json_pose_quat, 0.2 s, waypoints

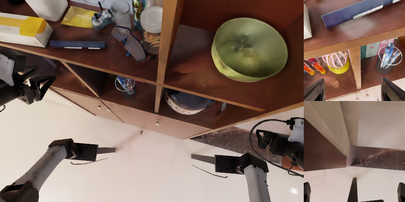R 128 -422 213, 56 -5 -83, -10 -99 -1, 98. L 229 366 380, 78 -31 -54, -40 -91 -5, 62. Camera 43 25 781, 30 2 -95, 8 -100 0
{"right": {"position": [0.128, -0.422, 0.213], "rotation": [0.012, 0.955, -0.050, 0.292], "gripper": 0.098}, "left": {"position": [0.229, 0.366, 0.380], "rotation": [0.075, 0.856, -0.194, 0.473], "gripper": 0.062}}

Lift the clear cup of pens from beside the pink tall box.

{"right": {"position": [0.116, -0.410, 0.196], "rotation": [0.002, 0.954, -0.058, 0.293]}, "left": {"position": [0.229, 0.348, 0.399], "rotation": [0.090, 0.832, -0.251, 0.487], "gripper": 0.053}}
